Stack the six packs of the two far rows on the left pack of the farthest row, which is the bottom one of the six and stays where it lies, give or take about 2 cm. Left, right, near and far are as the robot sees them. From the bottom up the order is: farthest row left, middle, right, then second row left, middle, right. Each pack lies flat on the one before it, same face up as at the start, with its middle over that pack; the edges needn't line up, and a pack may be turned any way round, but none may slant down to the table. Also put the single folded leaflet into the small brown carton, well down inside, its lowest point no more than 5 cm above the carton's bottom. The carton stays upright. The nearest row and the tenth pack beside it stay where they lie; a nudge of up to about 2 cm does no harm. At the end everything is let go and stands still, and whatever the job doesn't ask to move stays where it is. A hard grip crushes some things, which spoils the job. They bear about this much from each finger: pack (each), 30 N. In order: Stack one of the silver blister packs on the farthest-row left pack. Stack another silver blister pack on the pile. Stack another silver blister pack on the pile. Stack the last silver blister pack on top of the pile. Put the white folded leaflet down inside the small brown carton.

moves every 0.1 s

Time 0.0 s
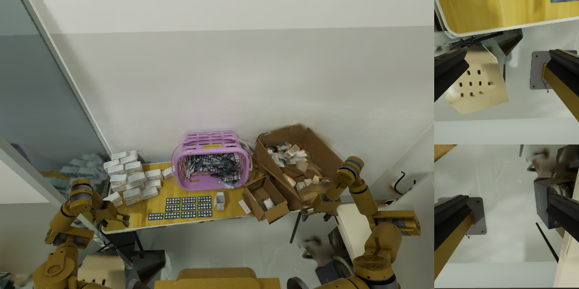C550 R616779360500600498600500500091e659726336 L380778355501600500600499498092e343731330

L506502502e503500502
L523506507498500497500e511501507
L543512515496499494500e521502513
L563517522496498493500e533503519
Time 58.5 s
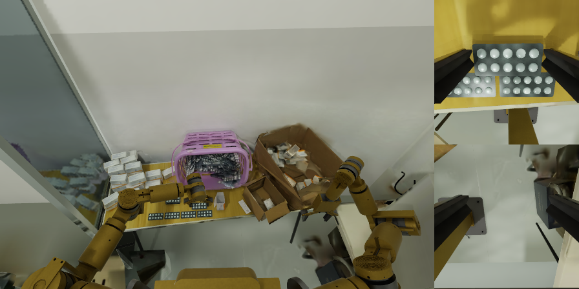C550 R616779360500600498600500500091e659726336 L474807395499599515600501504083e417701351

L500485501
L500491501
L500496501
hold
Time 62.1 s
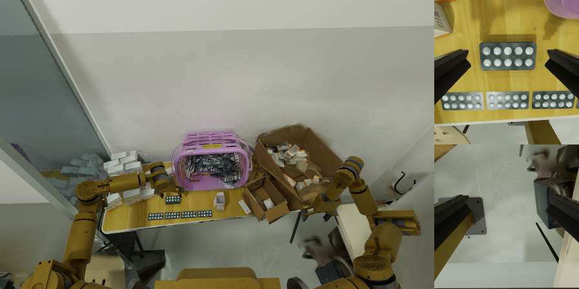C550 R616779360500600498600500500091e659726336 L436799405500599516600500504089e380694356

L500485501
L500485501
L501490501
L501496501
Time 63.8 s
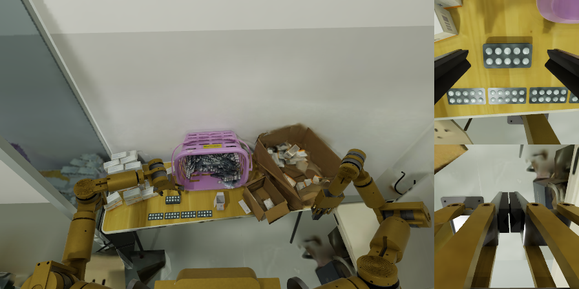C550 R615769360500600498600500500001e662714339 L436794406500599516600499504089e380691356

R500499500500500500505
R501500500500500500505
R500500500500500500505
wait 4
R497501501e498500501
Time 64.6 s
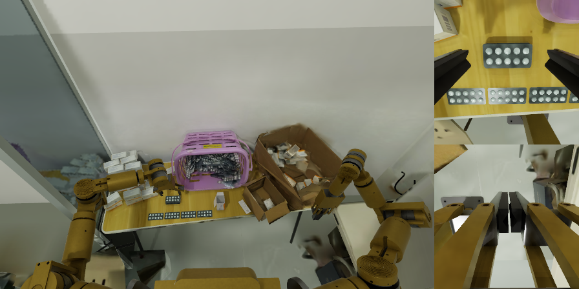C550 R616768360500600498600500500002e662714339 L436794406500599516600499504089e380691356

R488502502500501501500e494501504
R475504504500502503500e489502508
R462506506501503504500e483502511
R452506506501503504500e477501515
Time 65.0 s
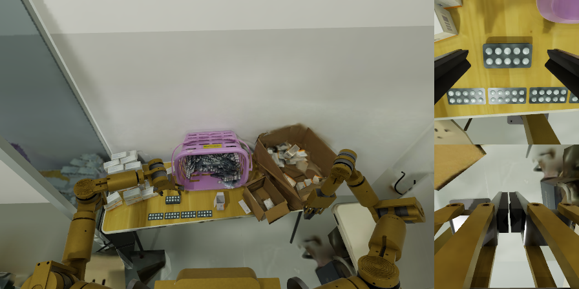C550 R604771362496600499600504495002e657715342 L436794406500599516600499504089e380691356

R444506506501503504500e471499518
R437505505502503504500e467496520
R433504503503503504500e463493521
R432503501504503503500e460488521
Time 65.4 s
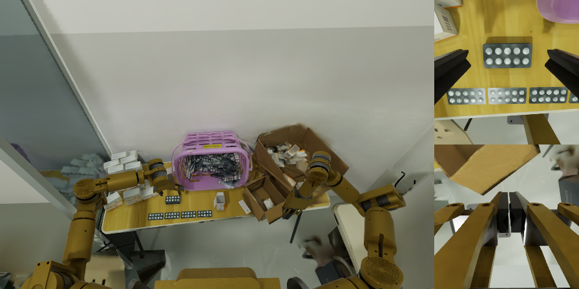C550 R578773364490599502599510488002e643712350 L436794406500599516600499504089e380691356

R433503500505503502500e457483520
R436503499506502501500e455478519
R441504498508502500500e455473517
R448504500509503499500e455469514
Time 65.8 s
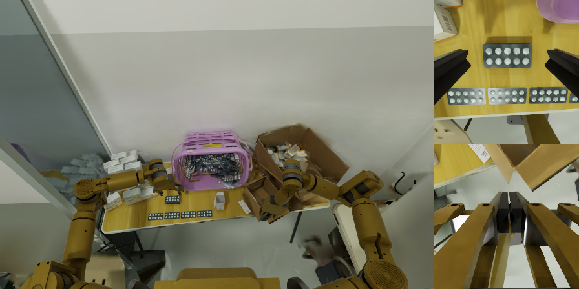C550 R553776363489599512597513482002e626704356 L436794406500599516600499504089e380691356

R456503503511502498500e456466511
R463503506512502498500e458465507
R470503509513502498500e461465503
R476501512513501498500e464466500
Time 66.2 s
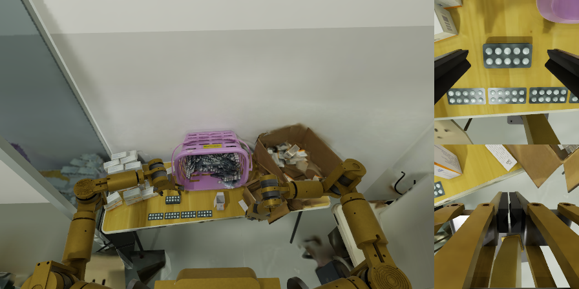C550 R539778366492595529597514479002e610690359 L436794406500599516600499504089e380691356

R481500514512501499500e469468498
R486498516511501499500e474471496
R491497515510500499500e479476496
R494497512508500500500e485483496
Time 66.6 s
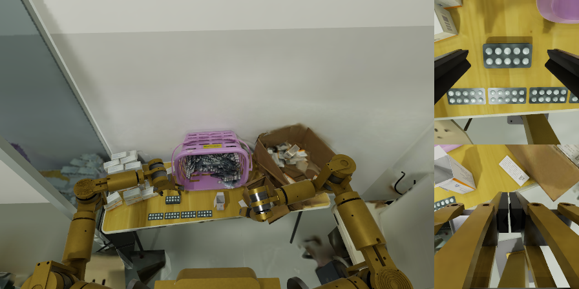C550 R533778372493590543596517479002e601680358 L436794406500599516600499504089e380691356

R497498508504500500500e491490497
R499499503e495496499
hold
hold
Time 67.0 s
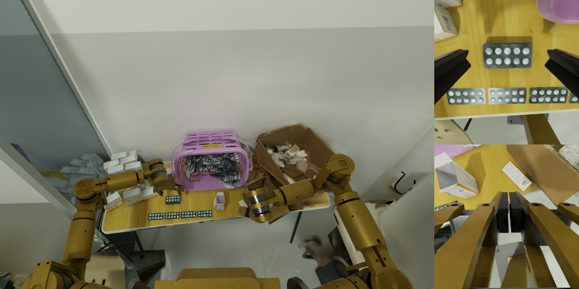C550 R533778373493589545596518479002e599679357 L436794406500599516600499504089e380691356

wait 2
R501506504502501499500e495504500
R504523515505503497500e488516500
R507541525509503496500e483530500
R508550527512502496500e480539498
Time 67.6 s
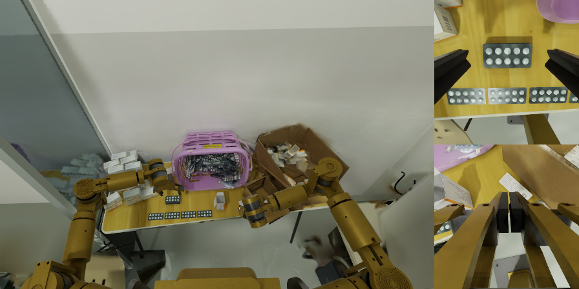C550 R535788383498583555596518477002e594685357 L436794406500599516600499504089e380691356

R506549522512500496500e479541496
R501541515511498497500e481536494
R499527507507498498500e487524495
R499512500e495510498
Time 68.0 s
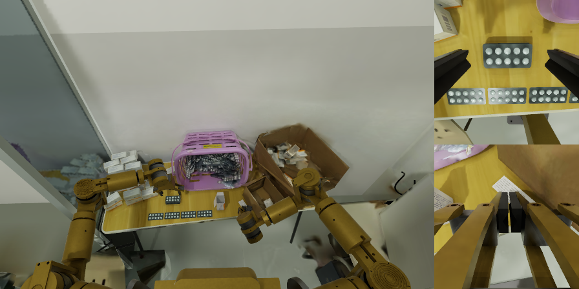C550 R535801389500575566597517480002e588698355 L436794406500599516600499504089e380691356

R499503499
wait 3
R502500501
R503501501
R503501502
R503501502
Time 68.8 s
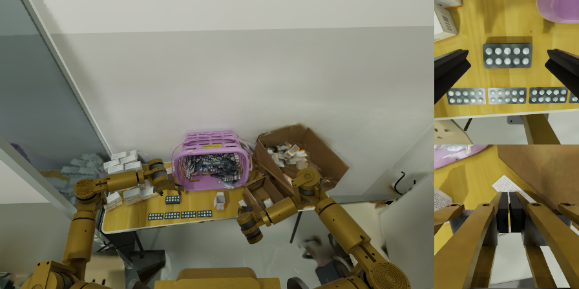C550 R535802389500575566597517481002e588698355 L436794406500599516600499504089e380691356

R503500502
R503500501
R501501501
R500502500
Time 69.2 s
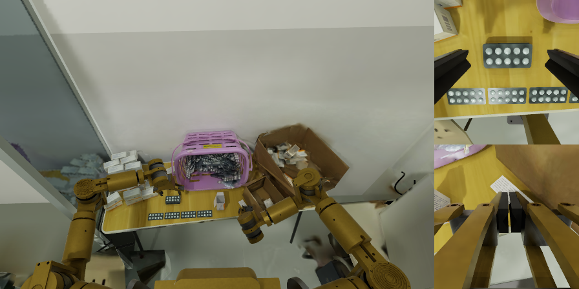C550 R536802389500575566597517481002e589698355 L436794406500599516600499504089e380691356

R500503500
R500503500
R500503500
R500503500
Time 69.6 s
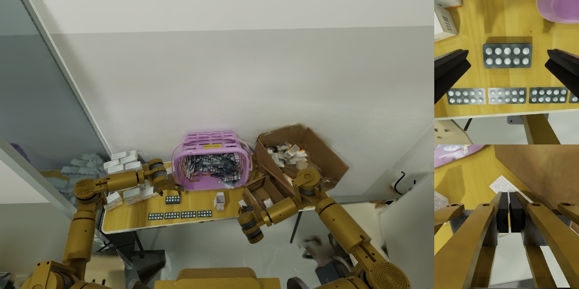C550 R536803390500575566597517481002e589699355 L436794406500599516600499504089e380691356

R500502500
R500502500
R499503500
R500502500
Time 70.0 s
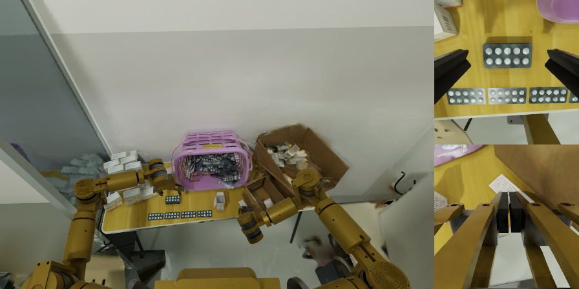C550 R536804390500575566597517481002e589699355 L436794406500599516600499504089e380691356

hold
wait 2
R502502500500499500500
R504503501
R499505498
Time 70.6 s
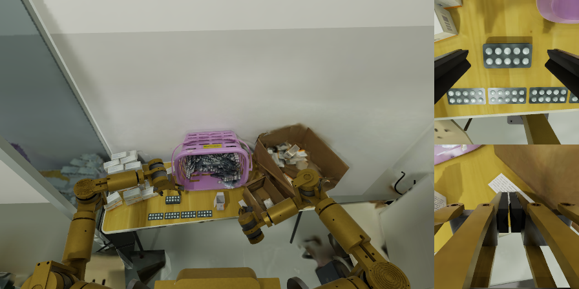C550 R537805390499575566597517481002e589700355 L436794406500599516600499504089e380691356

R493506495
R489504493
R487501493
R486501493
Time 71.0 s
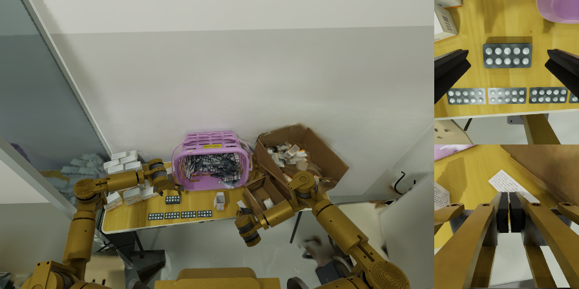C550 R533806388499575566597517481002e585702354 L436794406500599516600499504089e380691356

R485501493
R489500494
R489500494e494511496
R487501494e493513495
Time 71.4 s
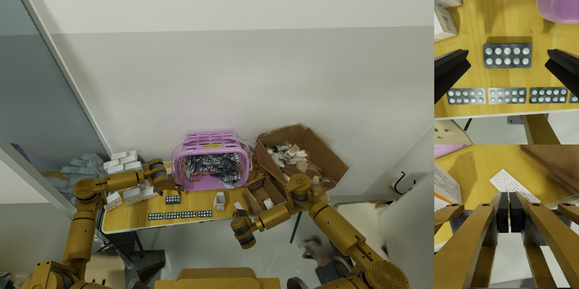C550 R528806386499575566597517481002e582704352 L436794406500599516600499504089e380691356

R487502492
R486501493
R489500495
R497495498
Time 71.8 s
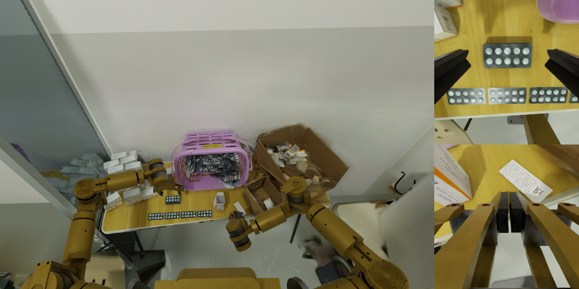C550 R524806383499575566597518481002e579706350 L436794406500599516600499504089e380691356

R503489502e507501503
R503489503e508502503
R502496502496495498506
R500500502493490496506
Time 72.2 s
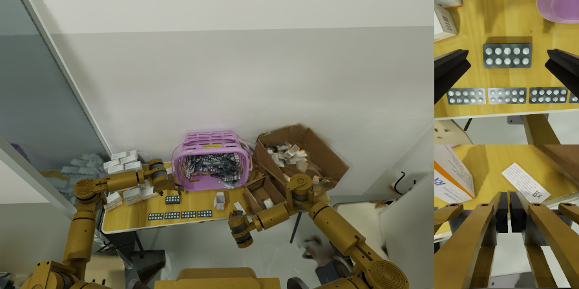C550 R524803383497578563598514487004e583705352 L436794406500599516600499504089e380691356

R502499507492489497509
R503499507492488497507
R505498509493489496510
R504498509493489496507
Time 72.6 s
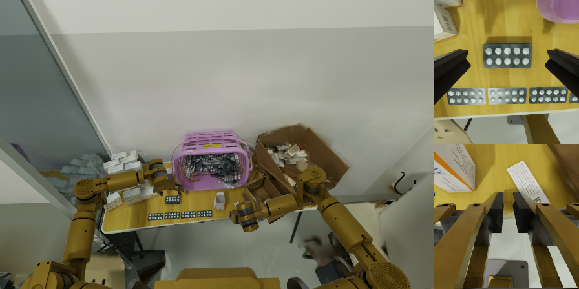C550 R524804384491585552600507505014e592699356 L436794406500599516600499504089e380691356

R503498508492490497509
R504499508492490496506
R503499508492490496509
R503499506492489497507
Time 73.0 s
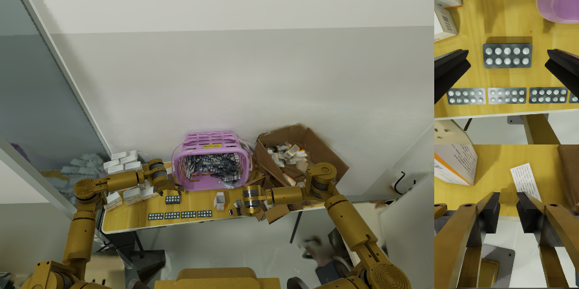C550 R524804386489592539597502523024e598696358 L436794406500599516600499504089e380691356

R503499506492489497510
R503500506492490496507
R502501505492490496509
R502500503493490497506
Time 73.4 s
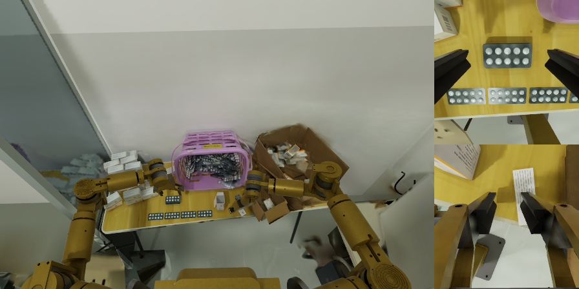C550 R525804388489596526592500540034e601695358 L436794406500599516600499504089e380691356

R502500502495494498500
R501500502494494497507
R499501501492490496506
R497501501495494498500
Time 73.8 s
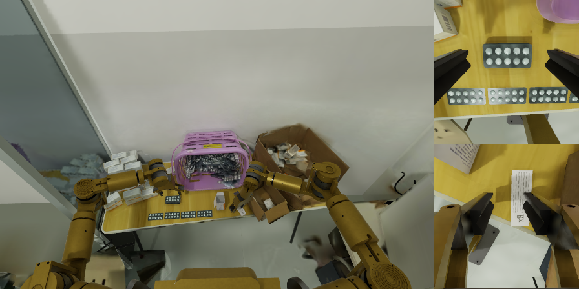C550 R526804389491598516586499550040e599696358 L436794406500599516600499504089e380691356

R498502501
R499502500
R500503500
R500503500
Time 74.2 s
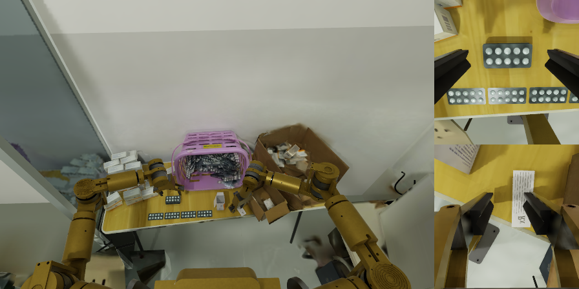C550 R526805389491599515586500550040e598697357 L436794406500599516600499504089e380691356

R500503500
R500502500
R500502501
R500502501
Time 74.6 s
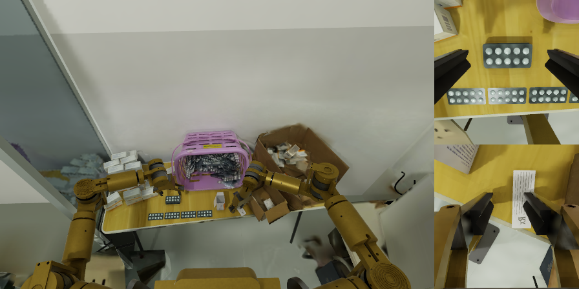C550 R526806389491599515586500550040e598697357 L436794406500599516600499504089e380691356

R500502500
hold
hold
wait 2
R500495500500500500466
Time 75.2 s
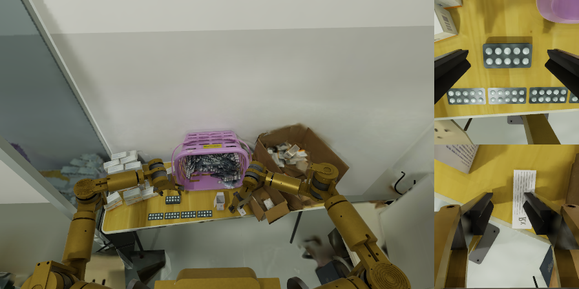C550 R526806389492599515586500550035e598697357 L436794406500599516600499504089e380691356

R500488499500500500466
R499488500501500500476
R499494501
R500499501500500500506
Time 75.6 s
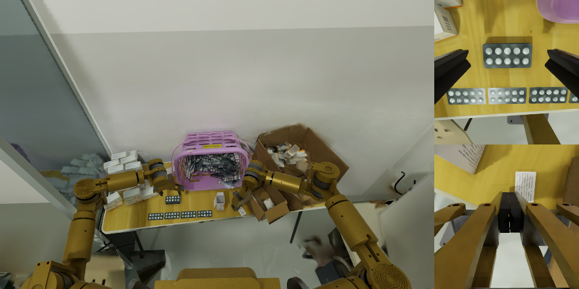C550 R525803389491598515586500551001e598696357 L436794406500599516600499504089e380691356

R500500500500500500506
R500500500500500500505
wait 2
R503500498
R507500496500501500500
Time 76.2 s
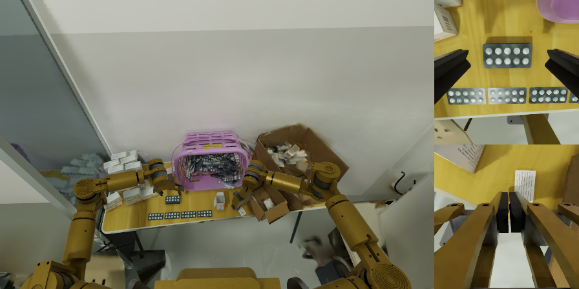C550 R526803388491598515586500551002e598696358 L436794406500599516600499504089e380691356

R508501496
R507501497
R507501498
R506501498500501500500
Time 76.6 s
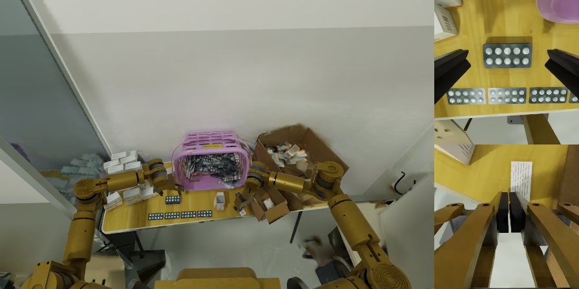C550 R529803386491598515587500550002e601695358 L436794406500599516600499504089e380691356

R505501498
R505500498
R505500498
R504501498
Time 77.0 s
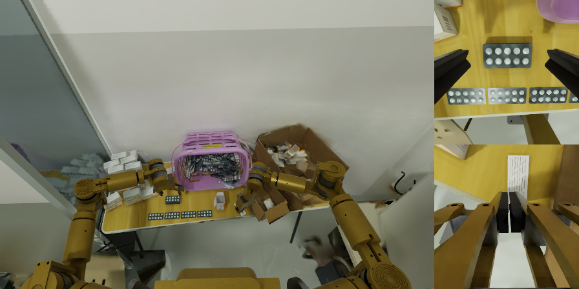C550 R530803385491598515587500550002e603695358 L436794406500599516600499504089e380691356

R503501499500501500500
R503500499
R503500499
R502500499
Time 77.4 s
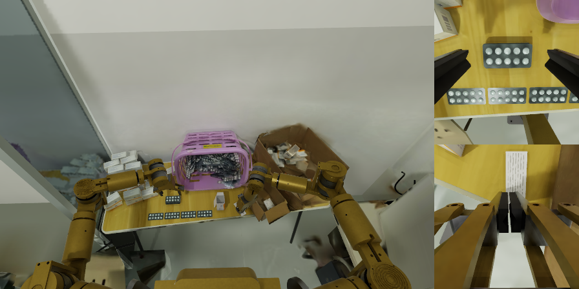C550 R531804385492598515587500549002e604695358 L436794406500599516600499504089e380691356

R501501500
R500502501
R500503500
R500502500
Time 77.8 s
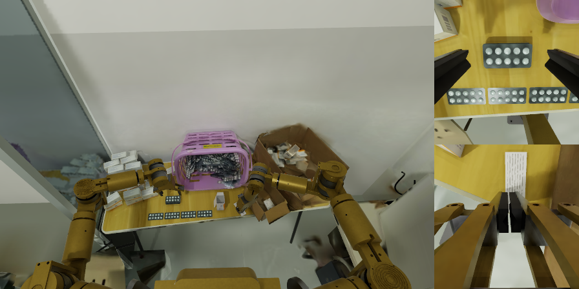C550 R531804385491598515587500549002e604695358 L436794406500599516600499504089e380691356

R500502500
R500503500
R500503500
R500503500
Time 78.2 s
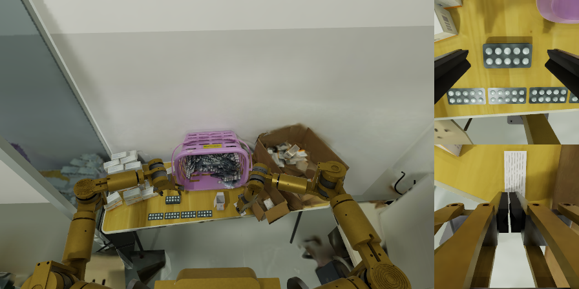C550 R532805385491598516587500549002e604696358 L436794406500599516600499504089e380691356

R500503500
R500503500
hold
hold
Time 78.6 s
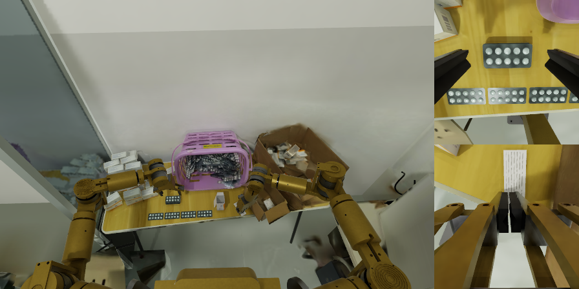C550 R532806385492598515588500548002e604697358 L436794406500599516600499504089e380691356

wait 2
R502501500
R504501499
R500504497
R494506495
R490503494
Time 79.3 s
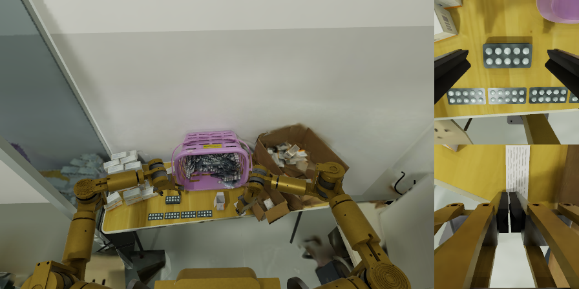C550 R531807384492598516587500549002e603697358 L436794406500599516600499504089e380691356

R487500494
R486499495
R487499495
R494494497
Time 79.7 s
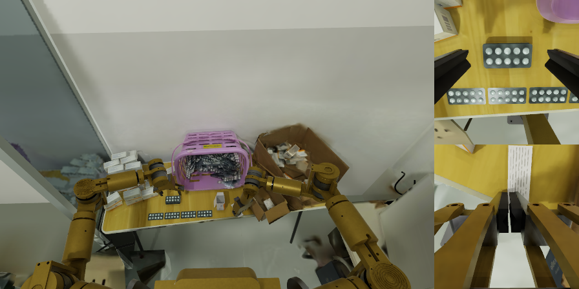C550 R527807382492598516587499549002e599697358 L436794406500599516600499504089e380691356

R501489500
R503490503
R501495506500499500539
R499499508500499500539
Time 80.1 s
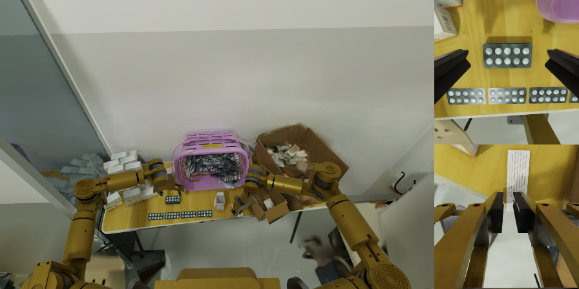C550 R527804383492598515587499550022e599696358 L436794406500599516600499504089e380691356

R498499508500501500529
R499499507500501500510
R499500506
R499500506
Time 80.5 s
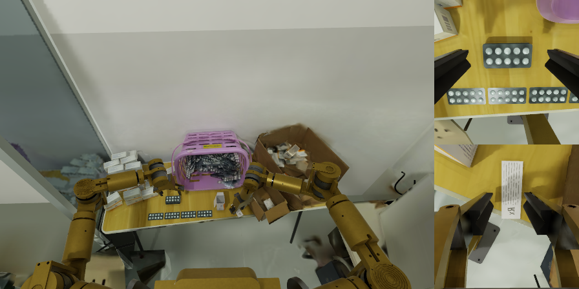C550 R527804387492598516587499549041e599696358 L436794406500599516600499504089e380691356

R498500505
R499500504
R499500504
R499499504
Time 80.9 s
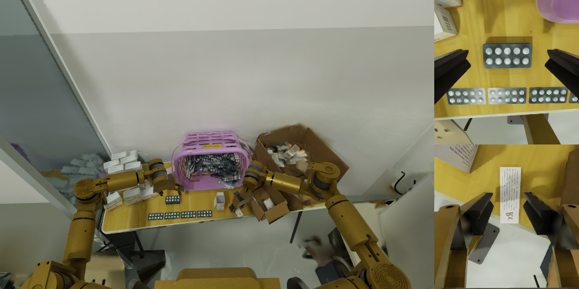C550 R527804389492598516587499549041e598696357 L436794406500599516600499504089e380691356

R499500503
R500500502
R500500501
R500501501
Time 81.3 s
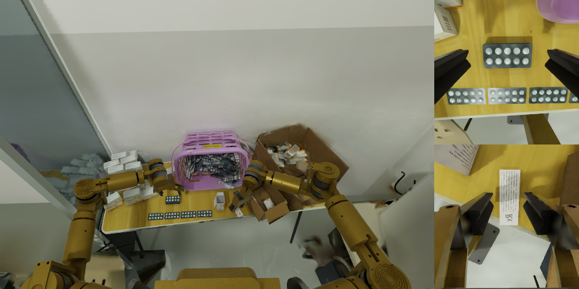C550 R526804389492598516587499549041e598696357 L436794406500599516600499504089e380691356

R500502501
R500502501
R500502501
R500502500
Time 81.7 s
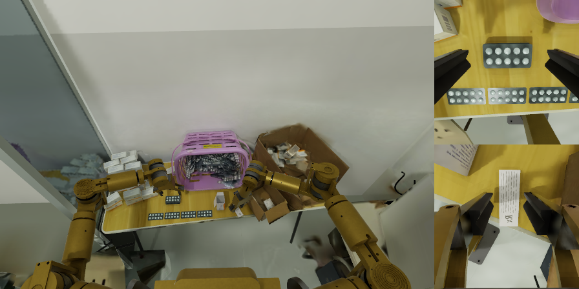C550 R526805390492598515587499549041e598697357 L436794406500599516600499504089e380691356

R500503500
R500503500
R501502500
R501502501
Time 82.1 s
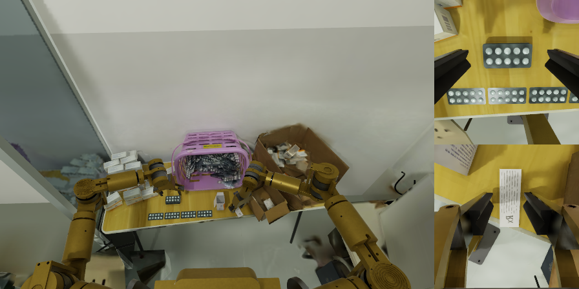C550 R526806389492598515587500549041e598698357 L436794406500599516600499504089e380691356

R500502501
hold
hold
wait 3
R503505501
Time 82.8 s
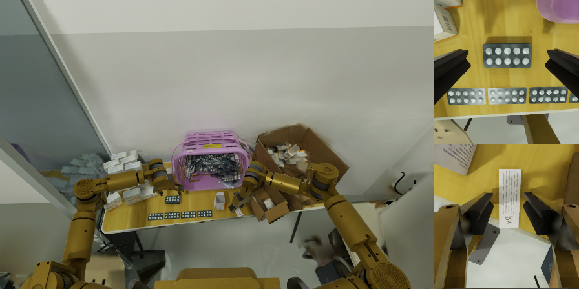C550 R526806390492598515587500549041e598698357 L436794406500599516600499504089e380691356

R505510501501502500500
R504508501
R502504500
R501501501500500500485
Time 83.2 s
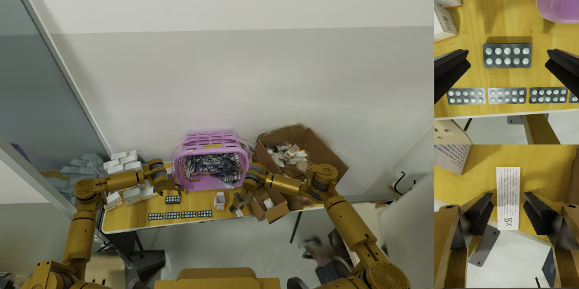C550 R527809390492598516588500548039e598699357 L436794406500599516600499504089e380691356

R500501500500500500485
R500500500500500500489
R502499500
R501498500
